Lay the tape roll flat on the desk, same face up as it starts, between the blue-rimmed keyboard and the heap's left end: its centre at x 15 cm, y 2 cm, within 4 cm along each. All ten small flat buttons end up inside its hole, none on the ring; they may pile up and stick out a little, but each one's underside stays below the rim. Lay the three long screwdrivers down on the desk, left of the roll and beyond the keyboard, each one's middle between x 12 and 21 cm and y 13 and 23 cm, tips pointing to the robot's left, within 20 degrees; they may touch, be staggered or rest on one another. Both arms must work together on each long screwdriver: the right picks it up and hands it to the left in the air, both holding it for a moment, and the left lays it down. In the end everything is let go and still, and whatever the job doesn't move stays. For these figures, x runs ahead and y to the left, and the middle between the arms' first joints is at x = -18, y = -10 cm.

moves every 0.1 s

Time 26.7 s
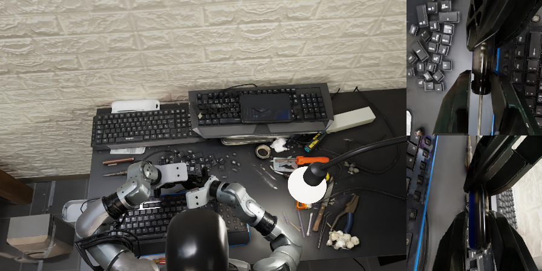C562 R478733337417540538494425565018e551727290 L473734335538590520512516402017e428699295

L500498501501500499484
L500498501501500499484
L500498501501500499484
L500498501
L500498501
L500498501
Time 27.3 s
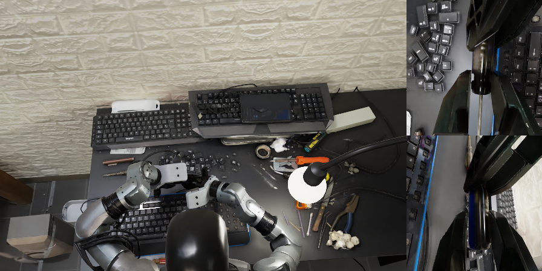C562 R478733337417540538494425565018e551727290 L473734335539590520512516402017e427699294

L500498501
hold
hold
R500500501500501500515
R500500501500501500515
R500501500500500500512
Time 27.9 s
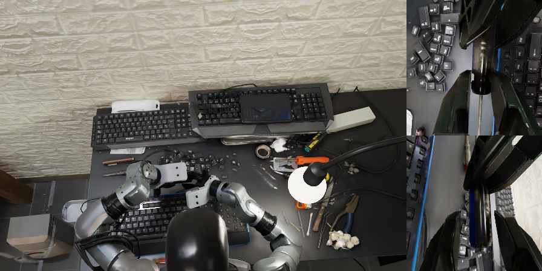C562 R478733338417540540495425566031e551727290 L473733335539590520512517402017e427699294

R499500498
R499500498
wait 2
R499501498
hold
R510496493498499500500
R521491487
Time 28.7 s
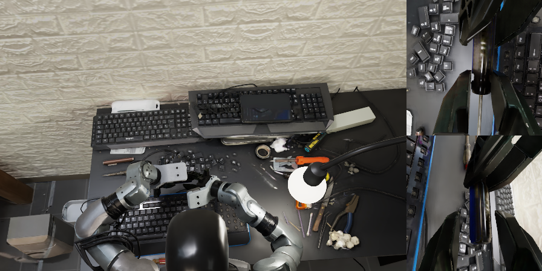C562 R479733337417540540495424565031e551727289 L473733335539590520512517402017e427699294

R521491480491499501496 L486499500
R513493476484498503500 L471498501
R503498477479497504500 L455503505
R500503478478497503500 L448507510500501499490
R496506479477498503500 L444513515500500500490
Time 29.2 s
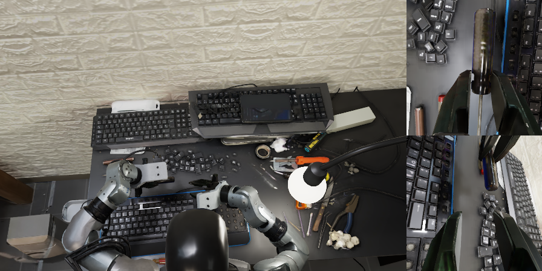C562 R484731329415545529497442581028e555727286 L457735336539590518513515402017e422698287

R494507479477498503500 L442515518
R494508479476498503500 L444518517500500500490
R494508479476497503500 L445520514
R494508478476497503500 L457522510
R493508477477497503500 L465524506498499501490
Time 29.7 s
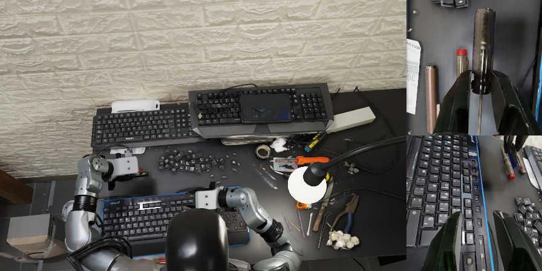C562 R482733322413547513498468595028e552729286 L438742343540590519513515402017e422701287

R493508476477497502500 L475526502
R492509474476497502500 L481528501
R491509470476497500500 L488524499
R490510466476497498500 L492523498
R488512457478497493500 L494514498
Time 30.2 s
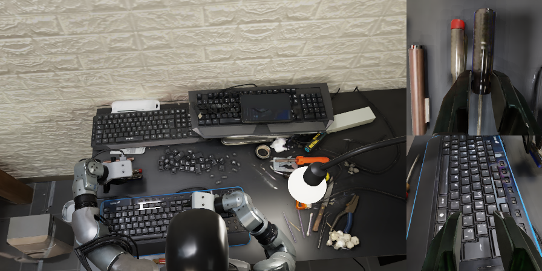C562 R478737311412547496498504600028e547731285 L431752344540590518513514402017e426705291

R485514448480496489500 L497508498
R484514443488496484500 L497504498
R485518442494494483500 L498503498
R493513459498496484500 L498503498
R497517467499498487500e498485522 L498503498
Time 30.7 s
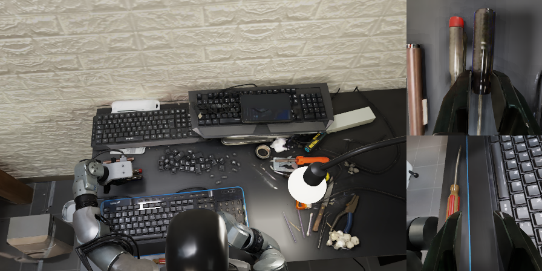C562 R472742293421560487497516599028e538733287 L431753344540590518513514402017e426706291

R497517468500499488500e500486521 L498503498
R499515458495496491500e504489515 L498503498
R503514461494496495500 L498503498
R503509471494496497500 L498503498
R501504485497498499500 L498503498
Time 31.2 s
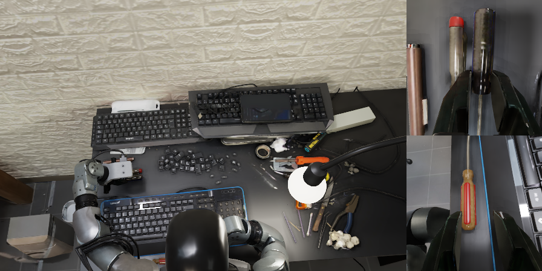C562 R471748285427568487498516599028e540729292 L431753344540590518513514402017e426706291

R499501490497498500500 L498503498
R501503493498498499500 L498503498
R500501494 L498503498
R501502494 L498503498
R501501495 L498503498
R500501495 L498503498
R500501495 L498503498
R501501495 L498503498
R500501495 L498503498
R500501494 L498503498
R500501495 L498503498
R500501495 L498503498
R500501495 L498503498
R500501495 L498503498
R500501495 L498503498
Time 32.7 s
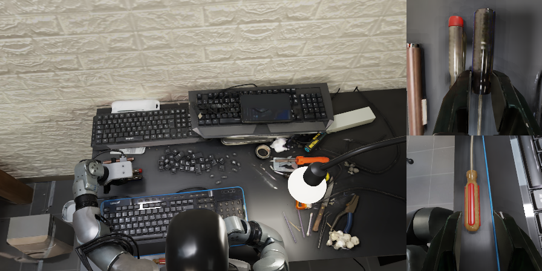C562 R472748284428568487497516599028e539730291 L431753344540590518513514402016e426706291

R500501495 L498502498
R500501495 L498501499
R500501495 L498501499
R500501495
R500501495
R500501495
R500500496
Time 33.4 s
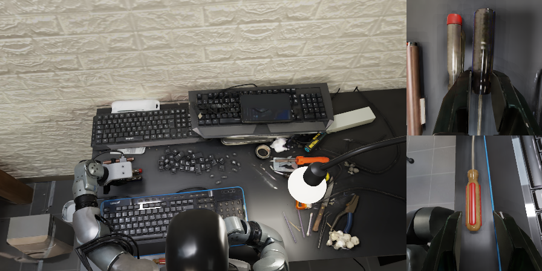C562 R472748283428568487497516599028e539730291 L430753344539590518513514402016e426706291

R500500496
R500500497
R500501497
R500501497
R497507494498498500500
R494513492
R495516495
R497517497e510494504
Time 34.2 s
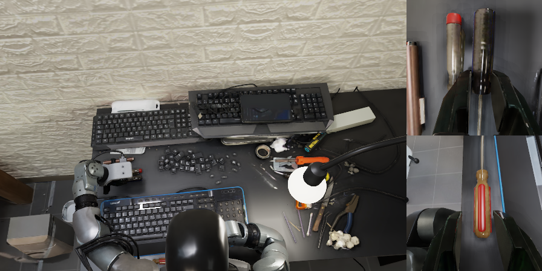C562 R470751281428567483494519598028e540730291 L430753344539590517513513402016e426706291

R500511499e509494505
R499505498
R498501498499499501472
R500501500500500500472
R500501500500500500483
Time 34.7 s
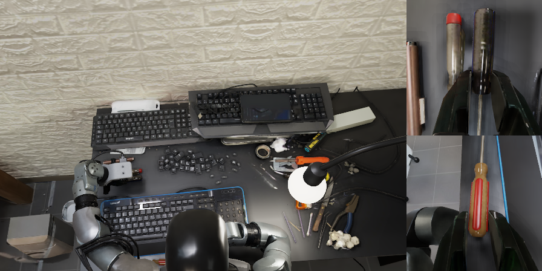C562 R470753280428567483494519598018e542728293 L430753344539590517513513402016e426706291

R501501500500500499483
R501501500500500499483
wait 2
R501490504 L500502500
R501479507502501500490 L500503500
R503471522506499501490 L500503500500500500514
R506470536511498502490e508469528 L500502500500500500507
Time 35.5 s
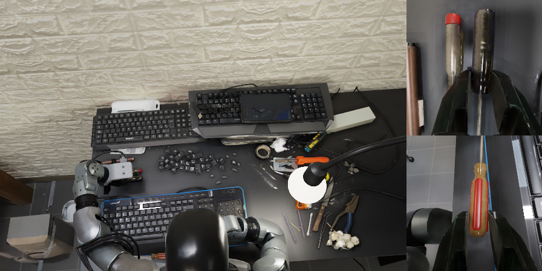C562 R470747286428569487494512599017e541726295 L431754344539590517513513402021e427706292

R509474552515499503490e523459528 L500501500500500500505
R508475555515499505490
R505479556515499512490
R504483555515498516490
R502488549515497519490 L500488500
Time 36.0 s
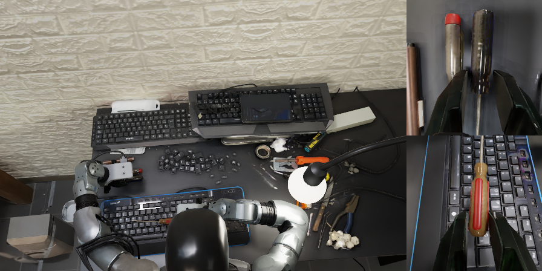C562 R475740309421561500493491599017e553712301 L430754344539590517513513402024e426705291

R500490543516496519490 L500477499
R501491538520497513490 L512465497501500500516
R503490536523499507490 L525460495502501499516e486475483
R503490531525501502490 L541457490502502498510e486474481
R504492529525503499490 L551462485500502498500
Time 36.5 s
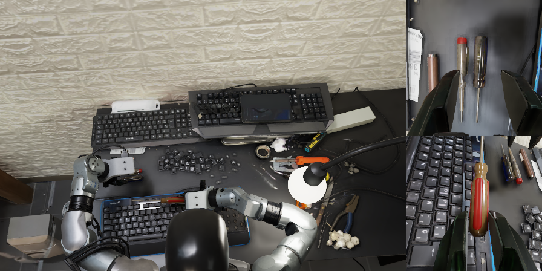C562 R476737323413548513494464593017e558713297 L436739342537591519512516402039e422697286

R503491527525504497490 L557465482499502498500
R504491526525505495490 L556462483501502498500
R504491523524505495490e498499502 L557467485
R504491522523505494490e498500502 L557473487
R503490520521505495490 L553484491
